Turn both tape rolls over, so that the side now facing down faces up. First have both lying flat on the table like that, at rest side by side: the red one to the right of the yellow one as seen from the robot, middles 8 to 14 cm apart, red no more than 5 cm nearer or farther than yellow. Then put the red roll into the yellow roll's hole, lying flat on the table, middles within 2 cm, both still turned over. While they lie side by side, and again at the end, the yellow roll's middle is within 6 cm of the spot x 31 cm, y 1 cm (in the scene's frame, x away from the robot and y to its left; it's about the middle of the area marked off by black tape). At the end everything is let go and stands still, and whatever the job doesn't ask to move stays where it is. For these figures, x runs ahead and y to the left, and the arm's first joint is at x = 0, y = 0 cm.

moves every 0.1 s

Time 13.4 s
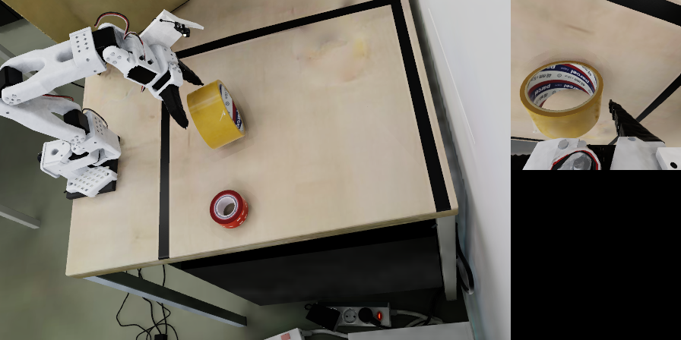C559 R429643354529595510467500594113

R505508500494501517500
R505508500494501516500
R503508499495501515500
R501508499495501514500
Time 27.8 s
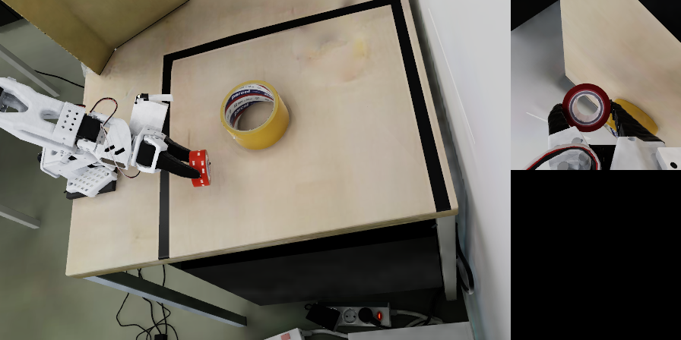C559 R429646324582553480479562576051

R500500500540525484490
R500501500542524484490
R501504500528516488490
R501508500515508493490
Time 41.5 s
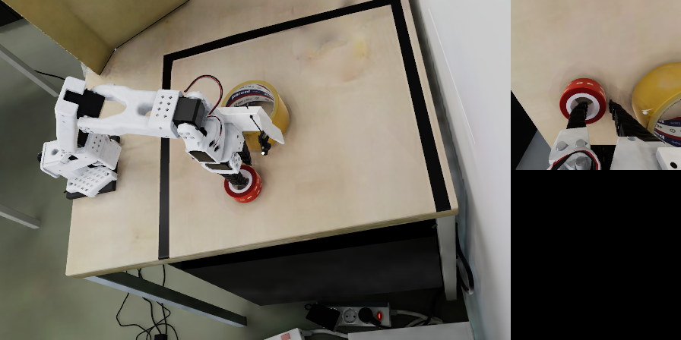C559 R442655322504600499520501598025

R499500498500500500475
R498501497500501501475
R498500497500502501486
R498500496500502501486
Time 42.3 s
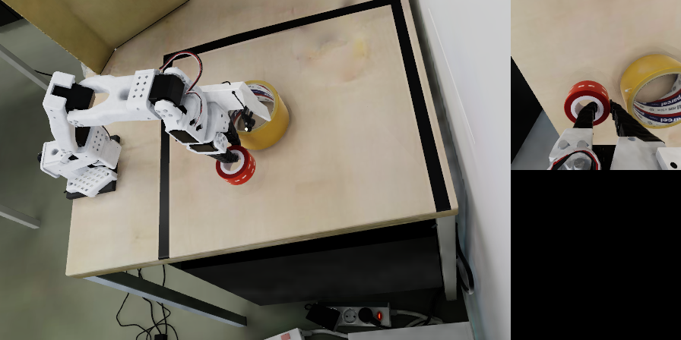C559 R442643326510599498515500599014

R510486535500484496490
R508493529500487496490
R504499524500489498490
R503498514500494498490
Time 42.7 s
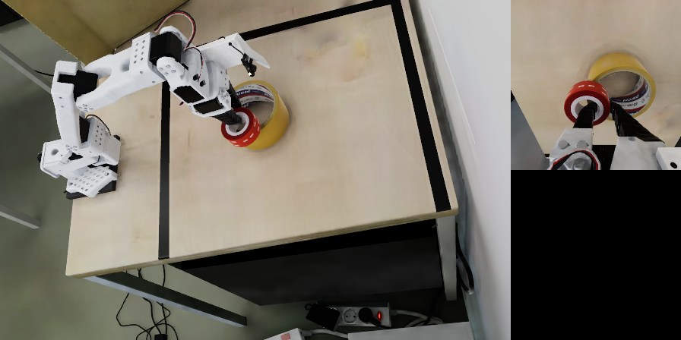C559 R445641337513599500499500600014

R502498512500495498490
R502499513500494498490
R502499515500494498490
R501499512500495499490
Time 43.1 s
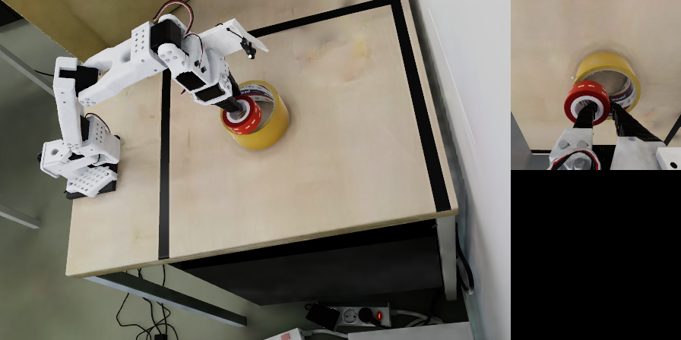C559 R445641342514599501491500600014

R501498510500496499490
R501499508500497498490
R502499509500496498490
R501499509500496499490
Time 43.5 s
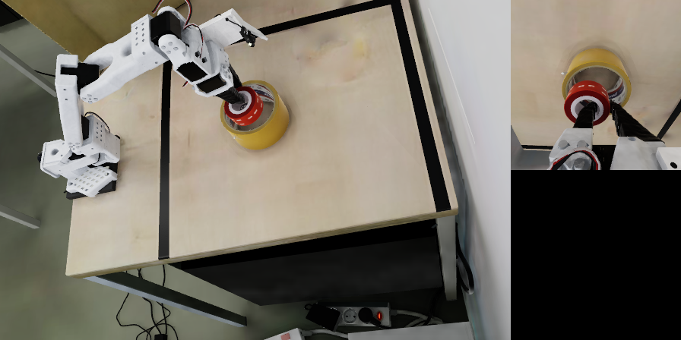C559 R445640344516599502487500599014

R501499508500496499490
R501498505
R500499502
hold
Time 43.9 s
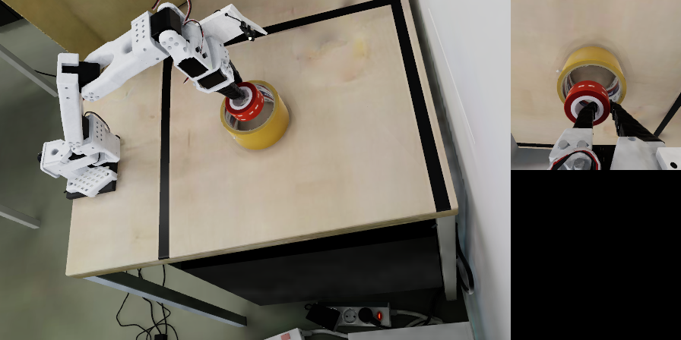C559 R446640346517599502485500599014

hold
R501509499500501502490
R502518497499502505490
R501522496499501507490
R502518496499501504490
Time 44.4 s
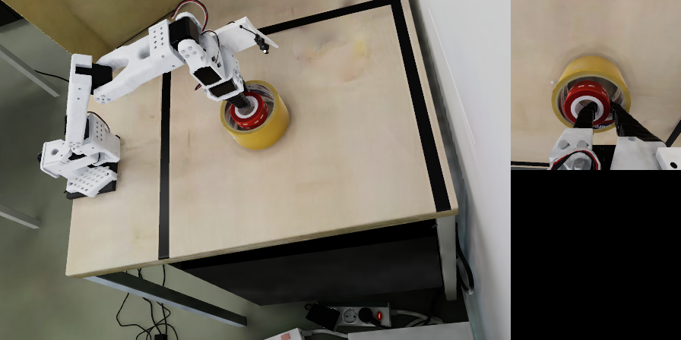C559 R445646346509600501485500599014

R502513496500502503490
R501510497500501502490
R500508497500501502490
R499509497
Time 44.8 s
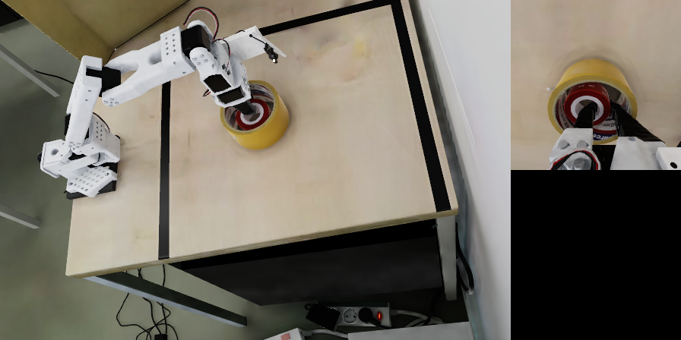C559 R446651345505600500486500599014

R499506497
R500505497500501501490
R501505498
R501507498
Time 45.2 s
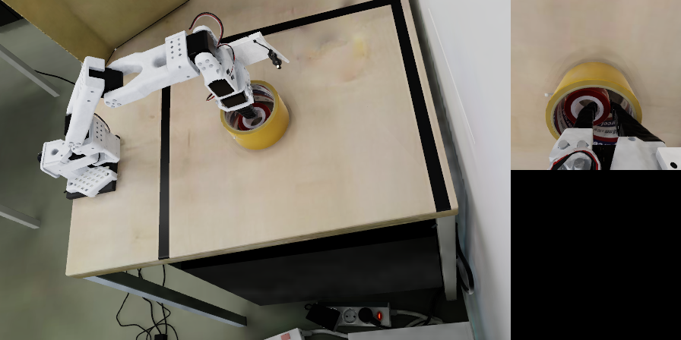C559 R446653345504600500486500599014

R501507497500501501490
R499505497
R500502498
hold
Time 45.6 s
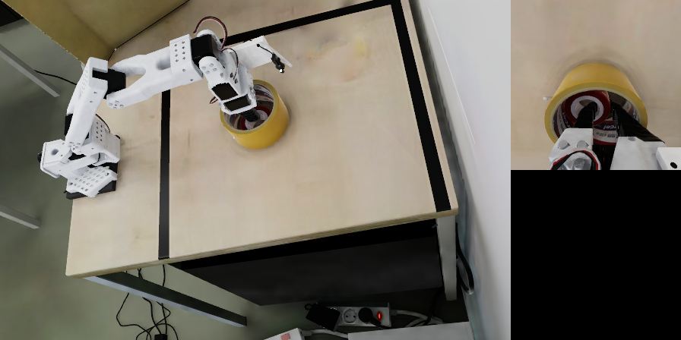C559 R446655345503600500487500599014

R500501498
hold
R499501498
hold
R500501499500500500514
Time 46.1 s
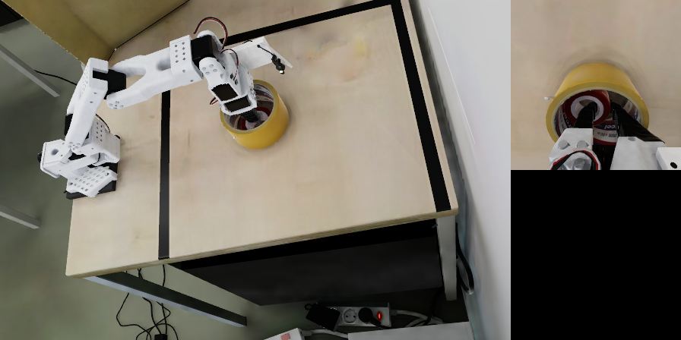C559 R446655345504600500487500599014

R501500500500500499508
R500500500500500500506
hold
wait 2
R500491500500500499500
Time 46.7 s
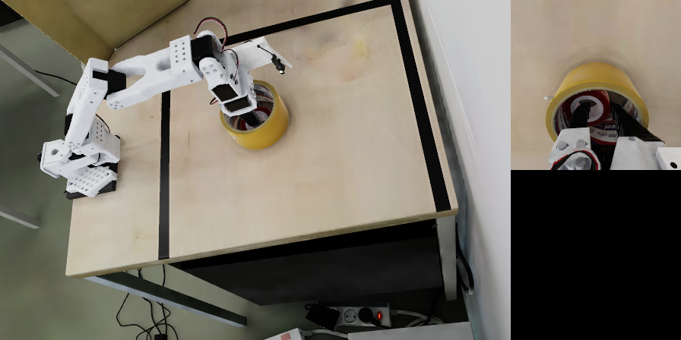C559 R446655344503600500487500599022

R501481500500500496500
R499473498501501492500
R497469497501501490500
R489471497501501489500
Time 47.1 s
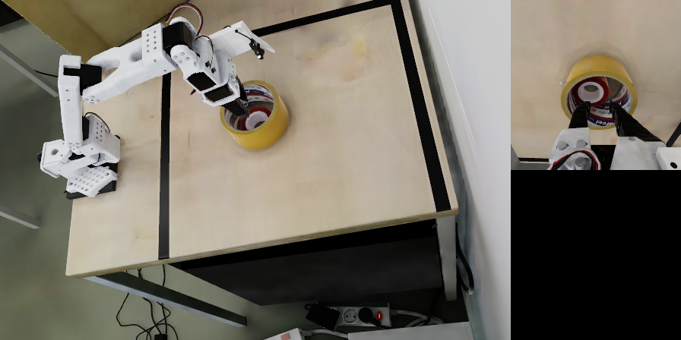C559 R444644344514599501489500599022

R483472497501500487500
R475474498502500486500
R470475499502499485500
R482487500501499492500
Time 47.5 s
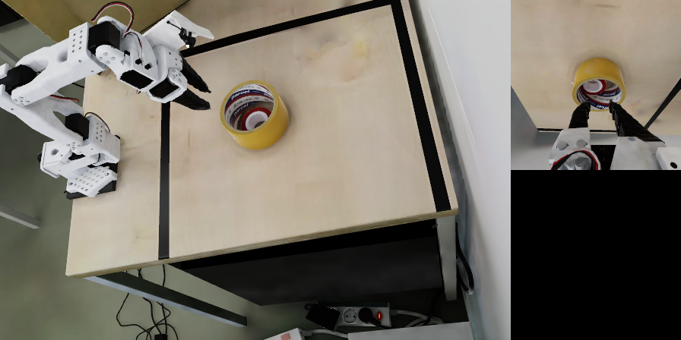C559 R435633342534594503489500599022

R496498501
hold
hold
hold
hold
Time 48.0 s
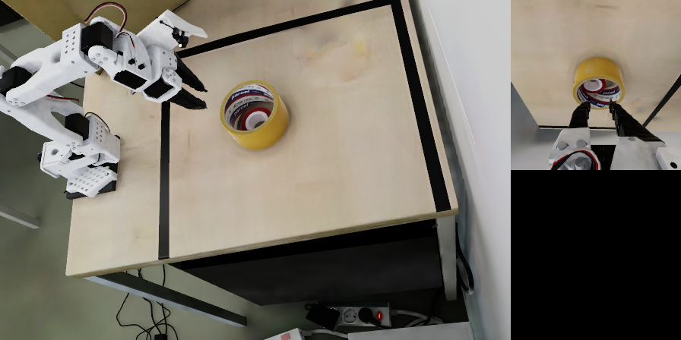C559 R434632342535594504489500599022

hold
hold
hold
hold
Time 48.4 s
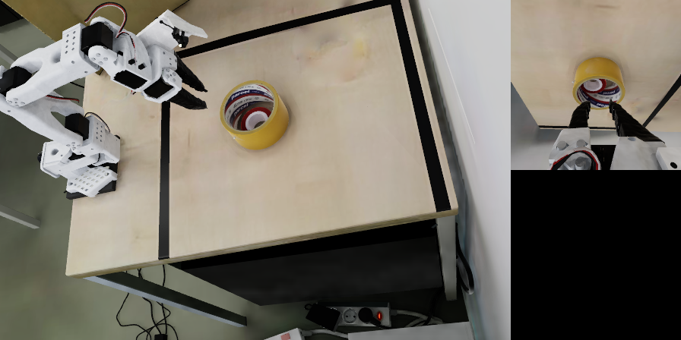C559 R434632342535594504489500599022

hold
hold
hold
hold
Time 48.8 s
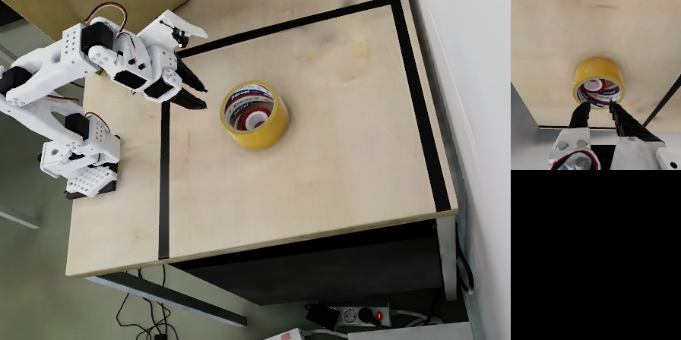C559 R434632342535594504489500599022

hold
hold
hold
hold
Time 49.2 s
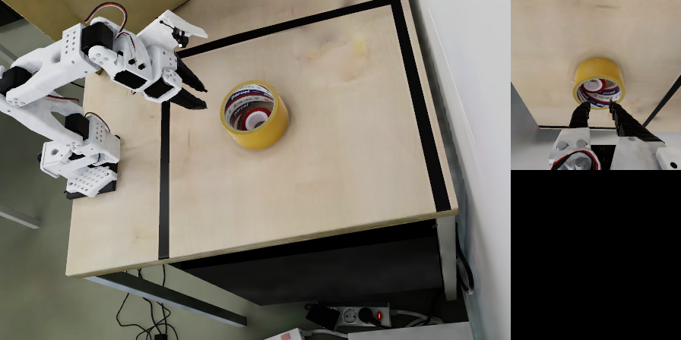C559 R434632342535594504489500599022

done
